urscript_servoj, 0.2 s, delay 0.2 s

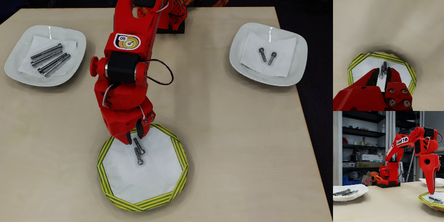R joints 9 50 -52 85 131, 280 -36 40, 13 -3 -99, -49 87 -9, 12. Camera 460 10 457, -47 0 -88, 0 100 0
servoj([0.1610, 0.8691, -0.9099, 1.4870, 2.2897])
rq_move(227)

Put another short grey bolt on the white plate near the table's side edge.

servoj([0.1546, 0.9391, -0.9118, 1.4399, 2.2913])
rq_move(230)
